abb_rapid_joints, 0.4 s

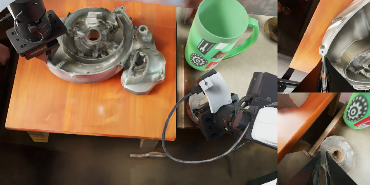R joints -21 91 21 2 -28 -47, 259 -225 -30, 48 32 -82, 53 -85 -3, 13. L joints -11 120 89 -65 5 -44, 359 122 37, -11 -7 -99, 54 -84 0, 7. Camera -5 3 697, 39 -11 -91, -4 -99 10
T_ROB_R: MoveAbsJ [-21.5,91.0,20.8,1.8,-28.5,-47.0], vmax, fine, tool0;
T_ROB_R: g_MoveTo 13.4;
T_ROB_L: MoveAbsJ [-11.4,119.6,88.9,-64.6,4.9,-44.2], vmax, fine, tool0;
T_ROB_L: g_MoveTo 6.7;

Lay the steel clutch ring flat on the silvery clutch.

T_ROB_R: MoveAbsJ [-21.3,91.3,20.5,3.9,-28.6,-47.3], vmax, fine, tool0;
T_ROB_R: g_MoveTo 10.1;
T_ROB_L: g_MoveTo 0.0;
